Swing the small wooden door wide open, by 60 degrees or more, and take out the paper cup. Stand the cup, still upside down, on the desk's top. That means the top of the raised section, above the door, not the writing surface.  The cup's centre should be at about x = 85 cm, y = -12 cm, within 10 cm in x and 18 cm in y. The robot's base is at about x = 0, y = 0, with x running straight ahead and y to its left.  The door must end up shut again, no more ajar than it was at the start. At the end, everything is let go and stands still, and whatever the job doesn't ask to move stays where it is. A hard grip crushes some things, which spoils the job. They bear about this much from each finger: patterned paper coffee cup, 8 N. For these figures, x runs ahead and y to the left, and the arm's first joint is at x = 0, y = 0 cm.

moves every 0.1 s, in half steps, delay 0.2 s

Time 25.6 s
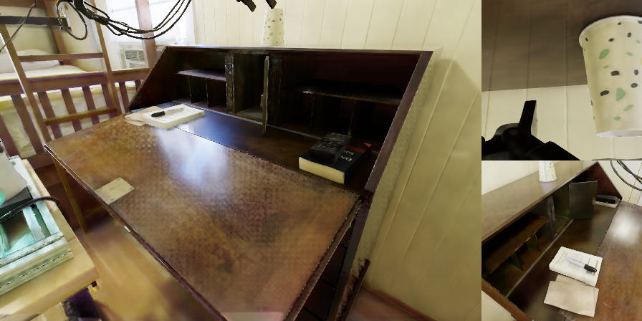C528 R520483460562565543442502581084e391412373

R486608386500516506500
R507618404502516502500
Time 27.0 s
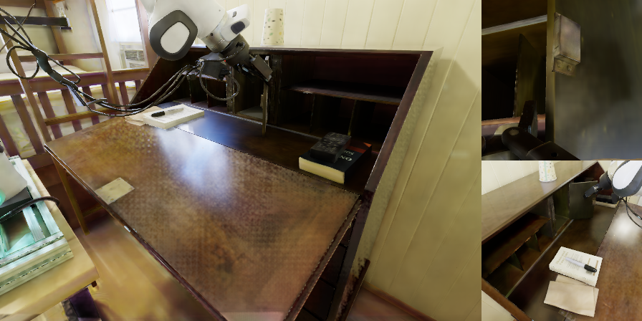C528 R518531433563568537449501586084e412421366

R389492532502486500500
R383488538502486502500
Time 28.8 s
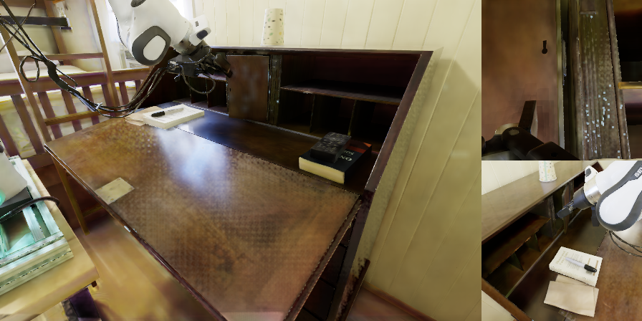C528 R487530482553561559426499568084e410426382

R521502537
R517500531
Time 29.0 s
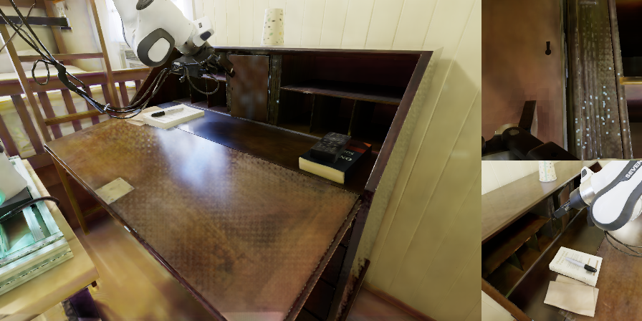C528 R489530484554560559426499568084e411427384

R515500526
R513502522
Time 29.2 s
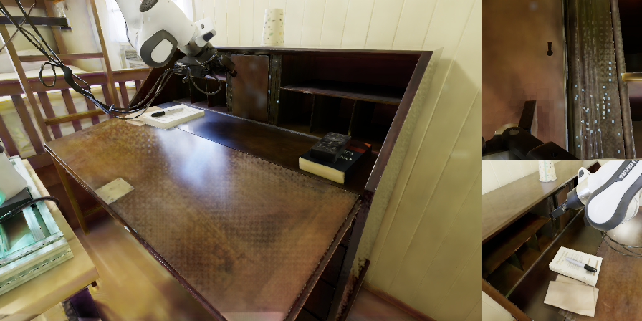C528 R491530487554560559427499568084e412429385

R511502520
R507504516
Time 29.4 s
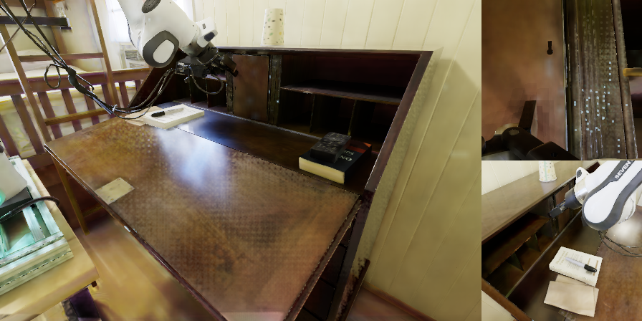C528 R492530488555559559427499568084e413430386

R502504512
R500504508
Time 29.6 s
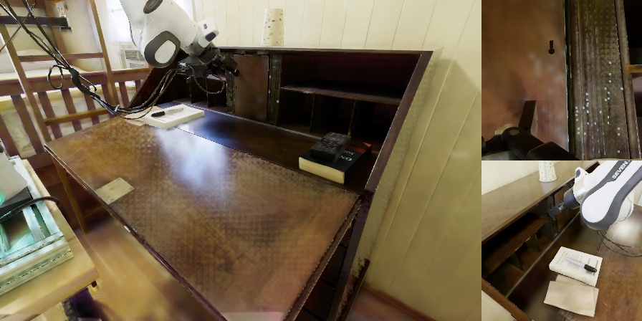C528 R493530489555559559427499568084e413430387

R498504506
R498502506
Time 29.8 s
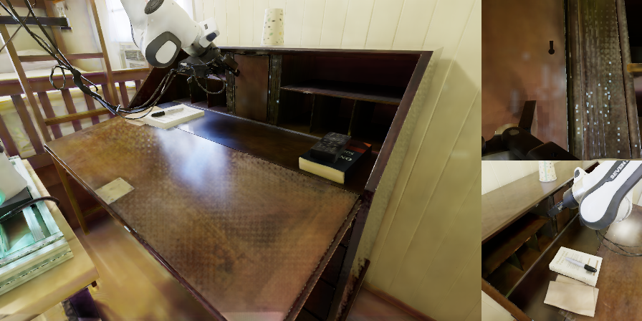C528 R493530489555559559427499568084e413430387

R496502506
R498500504
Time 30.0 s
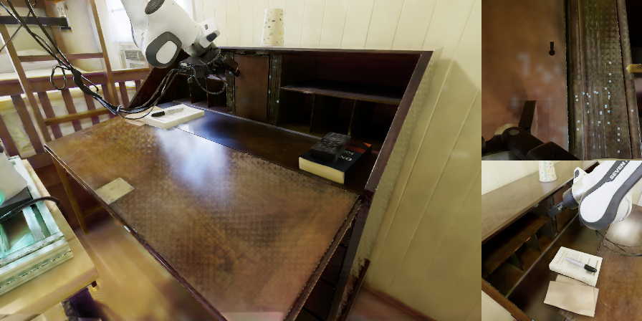C528 R493531489555559559427500568084e413430387

hold
hold
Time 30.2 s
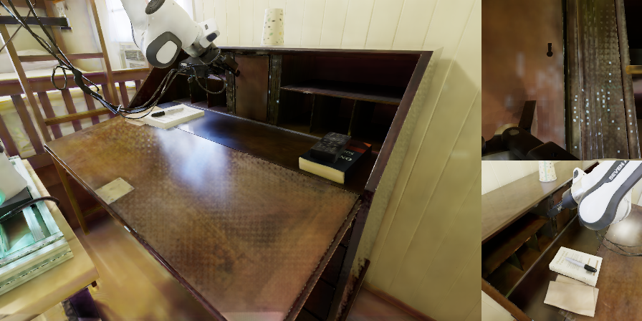C528 R493531490555559559427500568084e413431388

R485494480
R471490463
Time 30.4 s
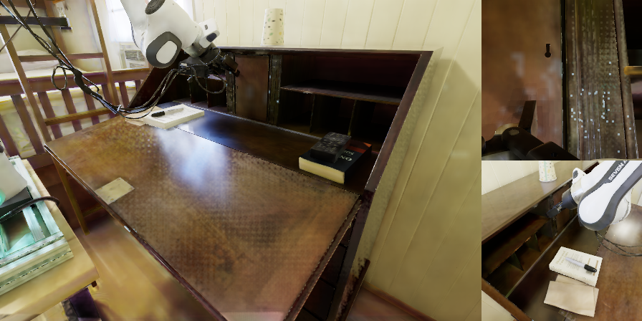C528 R493531490555559559426500568084e412431388

R452484436
R435474408498500504500
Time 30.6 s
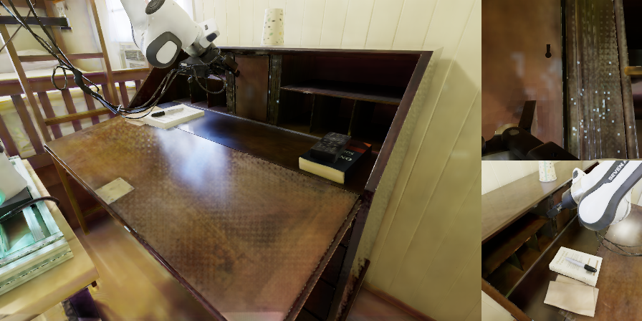C528 R492531490555560559426500568084e412430388

R426468392496500506500
R422462385494500508500
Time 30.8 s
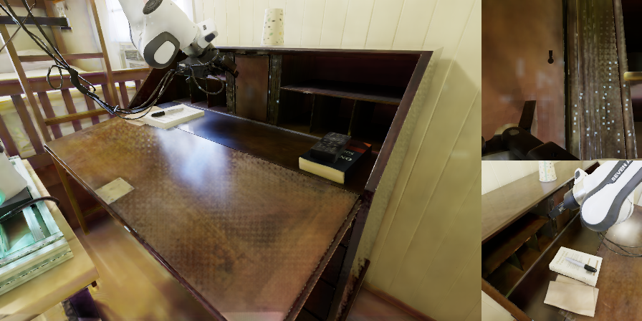C528 R490531486555560558427500568084e411428386

R429466396494498506500
R433474412492498506500
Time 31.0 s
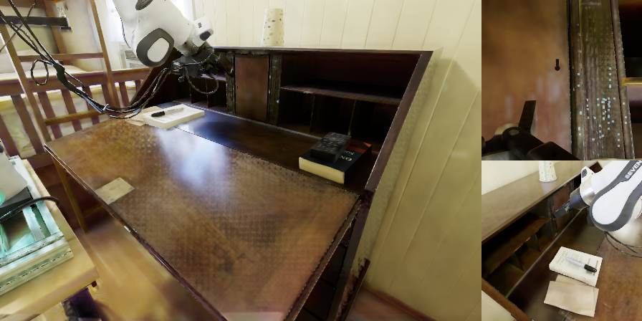C528 R487529479554561558427500569084e409424381

R448484438494498504500
R461488459
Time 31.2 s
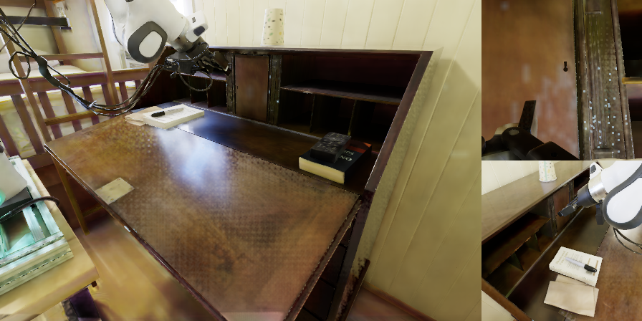C528 R484527473554562557427500568084e405420378

R469492475
R475494483
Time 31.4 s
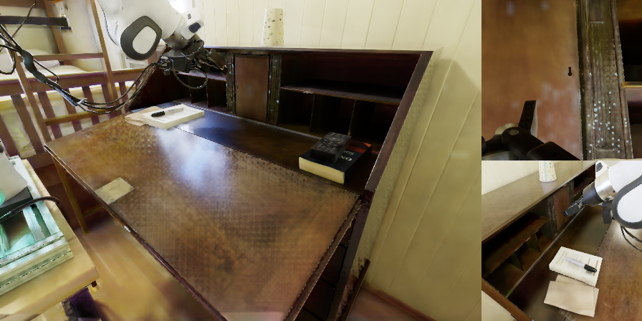C528 R482526471553563556427501569084e403418376

R479496485
R480494487
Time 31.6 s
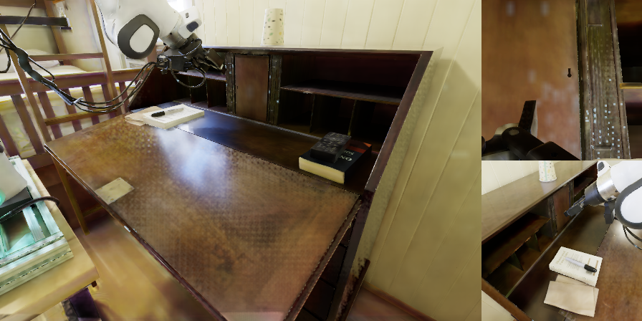C528 R481526470553564556427501569084e402418376

R484494487
R488494490
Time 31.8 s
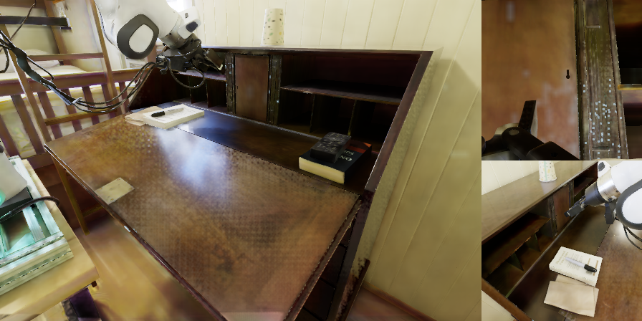C528 R480526470553564556427500568084e401418375

R494494494
R498496500
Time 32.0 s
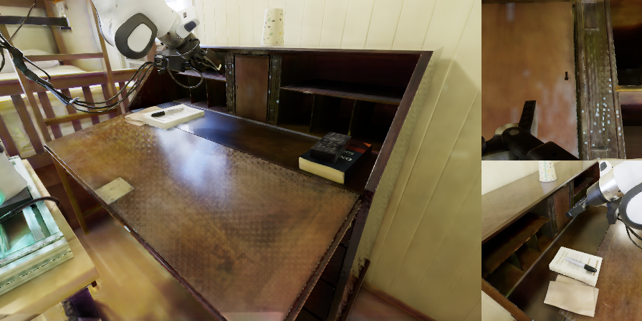C528 R479526468552564556427500568084e400417375

hold
R502500504
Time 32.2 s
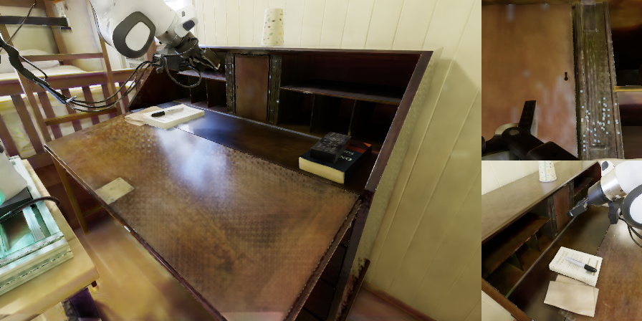C528 R478526468552564556427500568084e400416374

R502502504
R502502504
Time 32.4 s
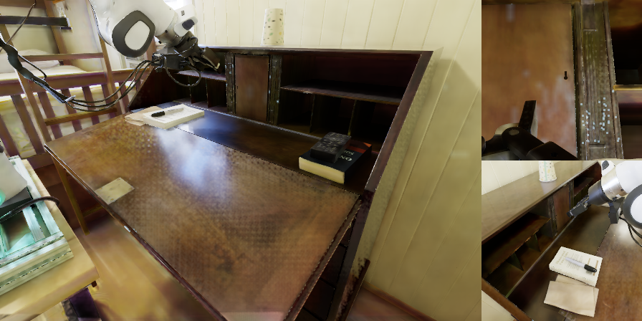C528 R478526468552564556427500568084e399416374

R502502504
R502502504
R502502504
R502502504
R502502504
R502502504
R502502504
R502502504
R502502504
R502502504
R502502504
R502500504
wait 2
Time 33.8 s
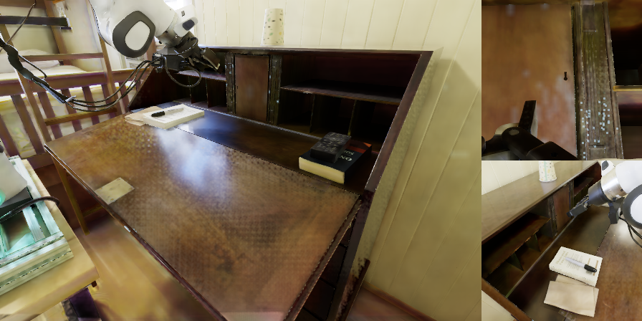C528 R478526468552564556427500568084e400416374

hold
hold
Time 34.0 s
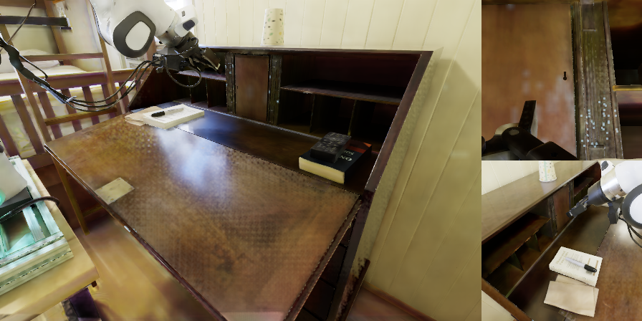C528 R478526469552564556427500568084e400416374

hold
hold
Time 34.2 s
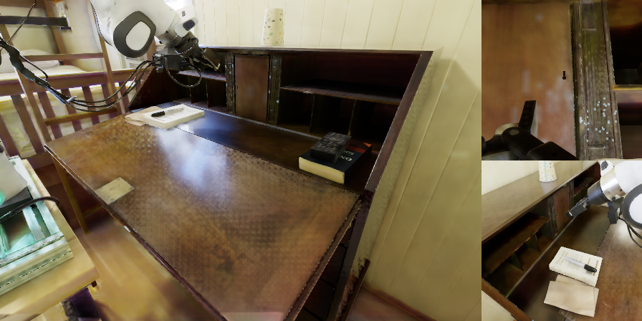C528 R478526469552564556427500568084e400416374

hold
hold
